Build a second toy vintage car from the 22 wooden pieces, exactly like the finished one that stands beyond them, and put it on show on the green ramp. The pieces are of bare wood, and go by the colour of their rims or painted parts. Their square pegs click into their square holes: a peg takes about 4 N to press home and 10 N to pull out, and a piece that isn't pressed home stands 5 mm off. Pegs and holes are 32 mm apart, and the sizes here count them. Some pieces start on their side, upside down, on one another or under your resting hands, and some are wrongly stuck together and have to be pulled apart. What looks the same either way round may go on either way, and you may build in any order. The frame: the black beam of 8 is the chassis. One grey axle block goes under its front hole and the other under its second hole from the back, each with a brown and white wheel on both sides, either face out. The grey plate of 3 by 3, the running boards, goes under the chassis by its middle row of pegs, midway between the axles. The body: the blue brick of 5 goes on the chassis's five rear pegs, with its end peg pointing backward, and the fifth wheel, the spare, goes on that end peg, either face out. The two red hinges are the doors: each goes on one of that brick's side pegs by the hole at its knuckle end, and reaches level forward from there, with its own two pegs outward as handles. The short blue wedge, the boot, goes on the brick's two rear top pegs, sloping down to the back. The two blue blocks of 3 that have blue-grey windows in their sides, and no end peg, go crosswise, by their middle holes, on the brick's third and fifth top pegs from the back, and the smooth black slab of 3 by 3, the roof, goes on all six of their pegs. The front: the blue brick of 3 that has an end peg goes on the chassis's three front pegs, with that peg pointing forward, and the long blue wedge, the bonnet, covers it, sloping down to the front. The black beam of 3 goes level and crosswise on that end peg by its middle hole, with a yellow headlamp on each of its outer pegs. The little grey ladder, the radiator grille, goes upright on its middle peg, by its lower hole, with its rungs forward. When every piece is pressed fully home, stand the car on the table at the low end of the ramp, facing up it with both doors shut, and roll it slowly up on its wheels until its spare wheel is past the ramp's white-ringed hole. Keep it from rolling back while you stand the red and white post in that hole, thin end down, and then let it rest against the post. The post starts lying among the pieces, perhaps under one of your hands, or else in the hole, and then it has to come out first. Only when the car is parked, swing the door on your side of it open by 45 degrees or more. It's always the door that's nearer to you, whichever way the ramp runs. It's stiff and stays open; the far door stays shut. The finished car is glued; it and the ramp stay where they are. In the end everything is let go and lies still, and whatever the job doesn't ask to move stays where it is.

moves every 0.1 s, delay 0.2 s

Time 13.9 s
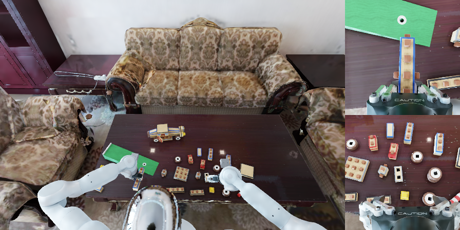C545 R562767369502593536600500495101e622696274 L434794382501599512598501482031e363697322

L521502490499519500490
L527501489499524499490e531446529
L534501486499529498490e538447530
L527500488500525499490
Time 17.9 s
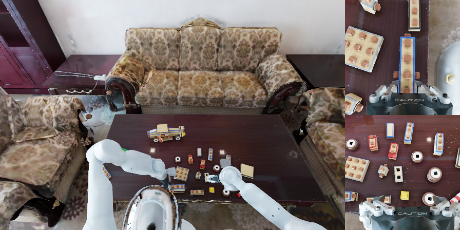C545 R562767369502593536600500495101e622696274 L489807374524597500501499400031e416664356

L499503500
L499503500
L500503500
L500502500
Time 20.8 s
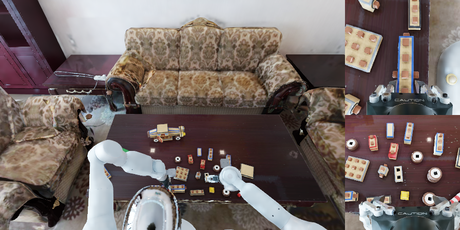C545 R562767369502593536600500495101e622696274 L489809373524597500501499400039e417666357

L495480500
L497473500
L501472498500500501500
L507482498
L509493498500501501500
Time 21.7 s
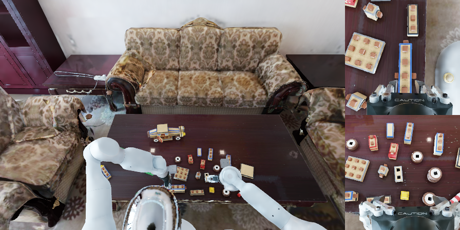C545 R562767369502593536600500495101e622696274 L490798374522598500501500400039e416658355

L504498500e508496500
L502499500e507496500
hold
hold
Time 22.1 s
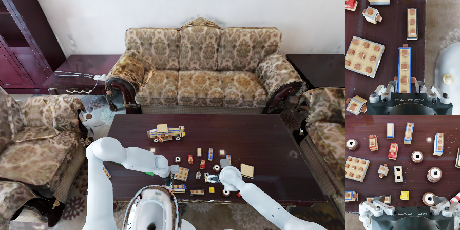C545 R562767369502593536600500495101e622696274 L493798373522598500500500400039e419657355

hold
hold
L501501501499500501480
L502503502499501501480
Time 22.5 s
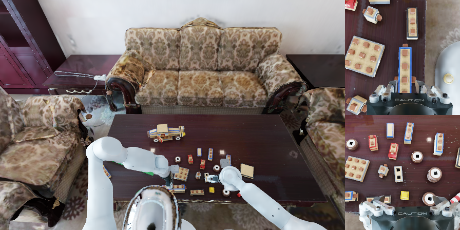C545 R562767369502593536600500495101e622696274 L492798373521598500500500400039e420657355

L501506503500501500486
L499508500
L499509499
L500508500
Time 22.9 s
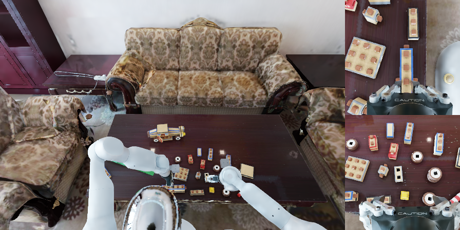C545 R562767369502593536600500495101e622696274 L493799374521598499499499400020e421657355

L500505500
hold
hold
hold
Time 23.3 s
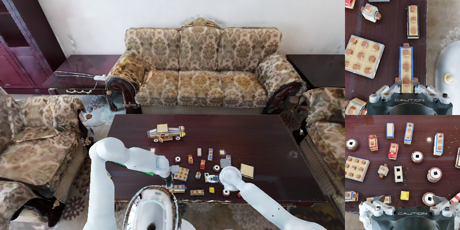C545 R562767369502593536600500495101e622696274 L493801374521598499500499400020e421659356

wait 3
L498503499
L497505498500500501500
L497506497
L498506498
L497507498499499501500
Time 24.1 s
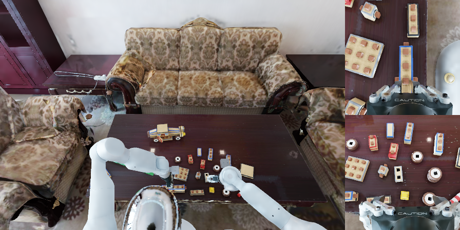C545 R562767369502593536600500495101e622696274 L493802374521598499499499400020e421660356

L496508498
L497507498
L497506498
L497505498
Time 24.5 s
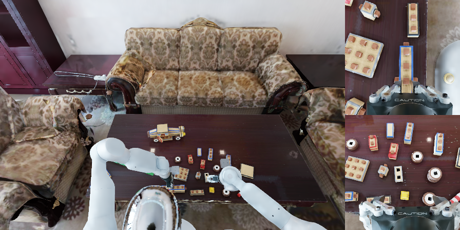C545 R562767369502593536600500495101e622696274 L493803374521598499500499400020e422660356

L496505498
L497503498
L497503498
L497503498
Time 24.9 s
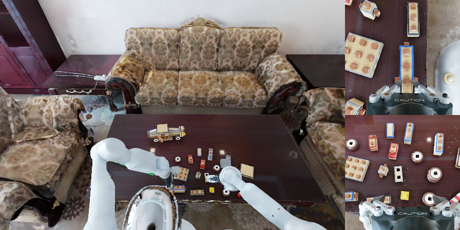C545 R562767369502593536600500495101e622696274 L493804374521598499500499400019e422661357

L497503498
L495505496
L494506495499500502500
L493507495
L492508494
L492507494
L492507494
L492507494
L492507495
L492507495
L492507494
L492507494
L492507495
L496504497
L499501500500500501500
L499502499
L498502498
R498504509500500500460 L498495498
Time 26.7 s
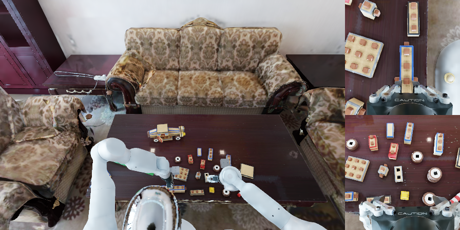C545 R562767369502593536600500495101e622696275 L493804374520598499500499400019e422661357

R496508517501500500460 L498488499
R494514530502501500460 L499484499
R493518539502501500477e490520533 L500484500
R491522548502501500489e487519540 L501490498
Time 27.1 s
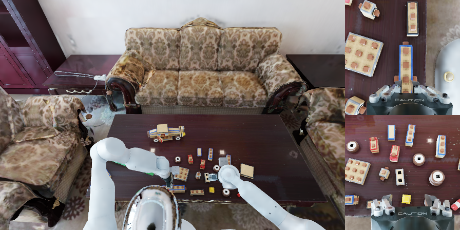C545 R560769374502593537600500495066e620700279 L492801374519598499500499400019e422659356

R491523554503501499500 L500496499
R489526555503501500500
R489527554503501500500
R491527555e478512540
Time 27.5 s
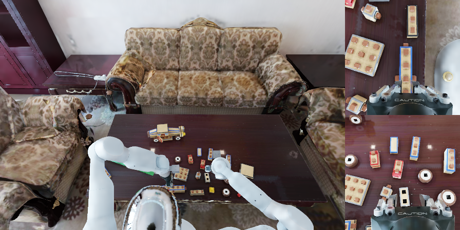C545 R556778394502591542600500495050e614710294 L492798373519598499500499400019e421656355

R490527554502501500500e476508540
R493525556504501499500
R492526555503501499500
R492525551502502500500
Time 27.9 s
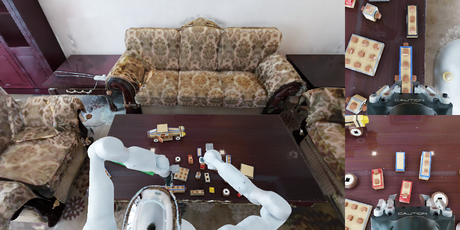C545 R551788417502589546600500495050e604716310 L492798373519598499500499400019e421656355

R494523547502502500500e473497534
R498521535e480490528
R502516527
R503515518
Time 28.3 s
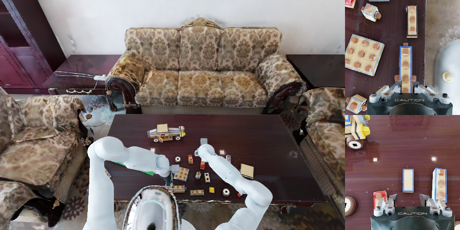C545 R546798436502587549600501494050e593719323 L492798373519598499500499400019e421656355

R503516512
R503510506e498492507
R502503502e502490504
R502498502
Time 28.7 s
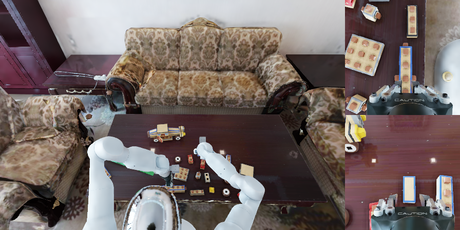C545 R546804443503587549600500493050e587718329 L492798373519598499500499400019e421656355

hold
hold
hold
hold
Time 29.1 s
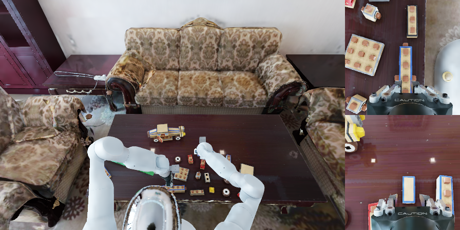C545 R546804443503587549600500493050e587716330 L492798373519598499500499400019e421656355

R501507504502500500500
R502513508
R502513504
R501510504501501500500e496493507
R501510506e495491509
R501509505
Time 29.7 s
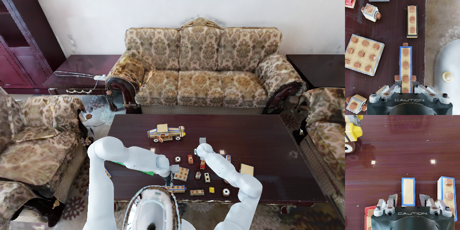C545 R547808446503586551600501493050e586717331 L492798373519598499500499400019e421656355

R501506505
R500505504
R500506504
R500507504e494493508
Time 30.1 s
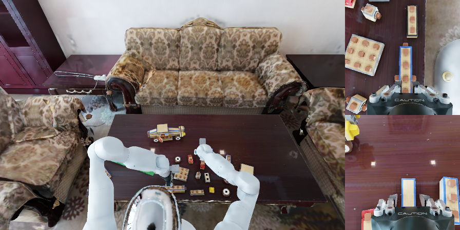C545 R547811447503586551600501492050e584715333 L492798373519598499500499400019e421656355

R500507503e494492508
R502503503
R500501502500500500460
R499500501500500500460
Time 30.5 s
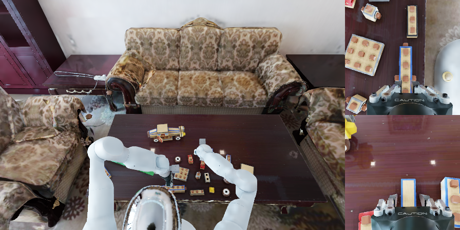C545 R547814449504586551600500492050e582714335 L492798373519598499500499400019e421656355

R499500500500500500462
R499500500500500500470
R499500500500500500470
R499500500500500500470
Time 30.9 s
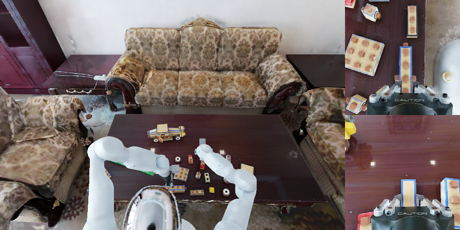C545 R548814449504586551600500492031e582713335 L492798373519598499500499400019e421656355

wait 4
R498489496499496499490 L492498500
R495477492498493499490 L483496501
R488465480496481498490 L472495502
R481461468494471498490 L466495501
R479465463494469498490e524450495 L471496500
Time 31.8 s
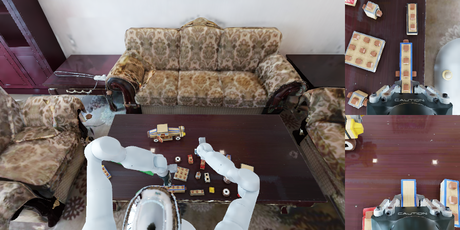C545 R546808446500587549600499502031e585709335 L488797374520598499500499400019e417655354

R478470462495470498490e514440501 L479497499
R477479454495467498490 L490499499
R475486447496464499490 L496500500
R472495440497464501490
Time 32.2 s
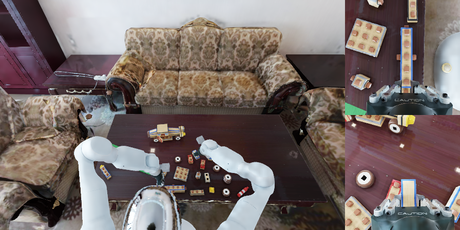C545 R536795431482591538589499546031e594690333 L478795374519598499500499400019e411651351

R469497440498464503490
R469498439500464504490e505477495
R470498440502464505490e504482495 Le506496500
R474499442502467506490 Le506495500
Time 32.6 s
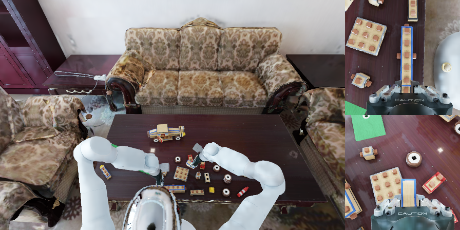C545 R525793410466591522558502581031e598681329 L477795374519598499500499400019e410651351

R476500447501470506490
R483505463501479504490
R489508477501487503490
R495513487500494501490
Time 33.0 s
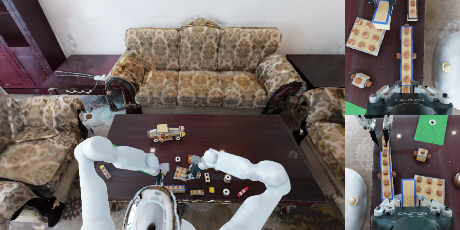C545 R513792386451587504509501600031e600676328 L477795374519598499500499400019e412650351

R499517494e499513502
R500511498e500511500
R501504500
hold
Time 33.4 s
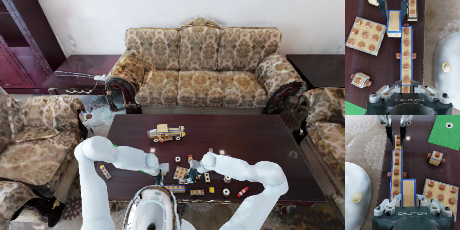C545 R510797381449586500500500600031e599679329 L477795374519598499500499400019e412650351

hold
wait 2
R496500494
R492500489
R492500490
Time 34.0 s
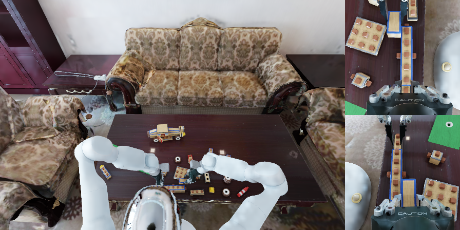C545 R510797381449586500501500600031e599680329 L477795374519598499500499400019e412650351

R494500491
R494500492499500500490
R493500491
R494500493
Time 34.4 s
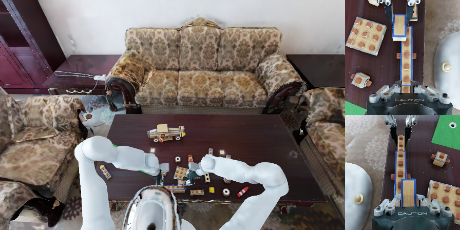C545 R508798377449586500500500600031e600680328 L477795374519598499500499400019e412650351

R495500495
R495501495
R495501494
R494501493
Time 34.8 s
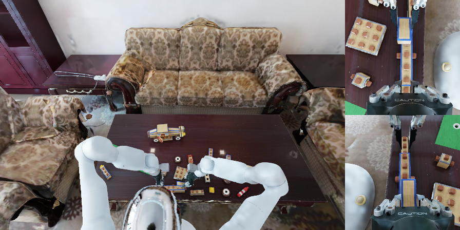C545 R506798375449586499500501600031e600680328 L477795374519598499500499400019e412650351

R496501496
R498500499
hold
hold
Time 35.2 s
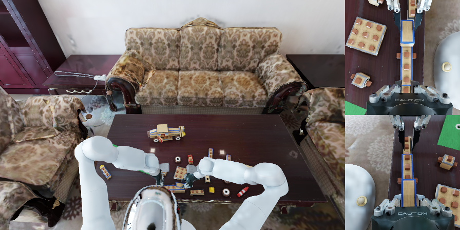C545 R505798373449586499500501600031e600680328 L477795374519598499500499400019e412650351

R498500500
R497500499
hold
hold
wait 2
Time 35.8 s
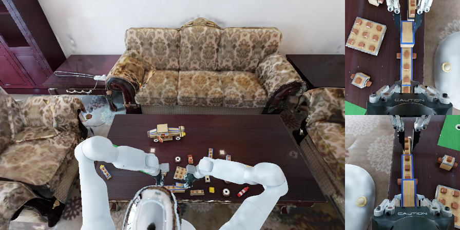C545 R504798373449586499500501600031e599680328 L477795374519598499500499400019e412650351

R500501500500499500490
R500501499
R501502499
R501503500
R501504500
R501504500
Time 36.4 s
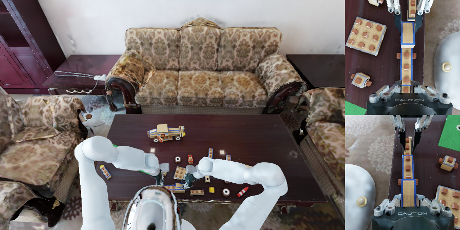C545 R504798373449586499500501600031e599681329 L477795374519598499500499400019e412650351

R501504500
R501504500
R501504500
R501503500
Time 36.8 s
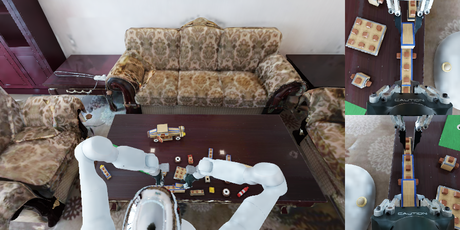C545 R504799373449586499499501600031e599681329 L477795374519598499500499400019e412650351

R502503499
R503503499
R503503499
R502503499
R502503499
R503503499
R501502500
R500500500
R502498500
R504497500
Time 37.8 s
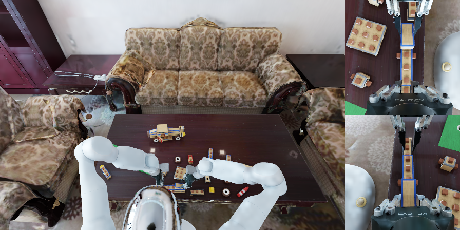C545 R503799373449586499499501600031e599681329 L477795374519598499500499400019e412650351

R503498500
R501498500
hold
hold
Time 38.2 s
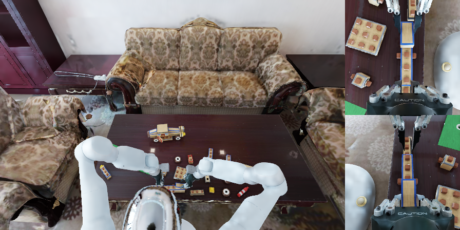C545 R504799373449586499500501600031e599681329 L477795374519598499500499400019e412650351

hold
R501499500500500499490
R502500500
R500501500
hold
R500502500
R500503500
R500504500
R500504500
